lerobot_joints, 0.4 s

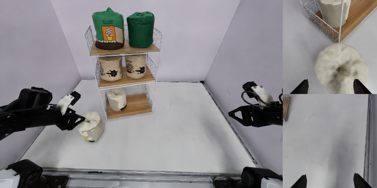R joints -4 40 56 -63 -12 -12, 205 -379 250, 68 15 -72, 22 -98 0, 66. L joints -21 45 37 -37 5 9, 235 299 168, 63 -32 -71, -51 -86 -6, 66. Camera -87 6 590, 76 0 -66, 2 -100 2
{"right_j1.pos": -4.1, "right_j2.pos": 40.3, "right_j3.pos": 56.3, "right_j4.pos": -62.6, "right_j5.pos": -12.5, "right_j6.pos": -11.9, "right_grip.pos": 70, "left_j1.pos": -20.5, "left_j2.pos": 44.5, "left_j3.pos": 36.6, "left_j4.pos": -37.1, "left_j5.pos": 5.3, "left_j6.pos": 8.7, "left_grip.pos": 70}

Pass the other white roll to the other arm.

{"right_j1.pos": -4.1, "right_j2.pos": 40.3, "right_j3.pos": 56.3, "right_j4.pos": -62.6, "right_j5.pos": -12.5, "right_j6.pos": -11.9, "right_grip.pos": 70, "left_j1.pos": -14.0, "left_j2.pos": 45.6, "left_j3.pos": 39.1, "left_j4.pos": -44.1, "left_j5.pos": 9.9, "left_j6.pos": 11.3, "left_grip.pos": 70}
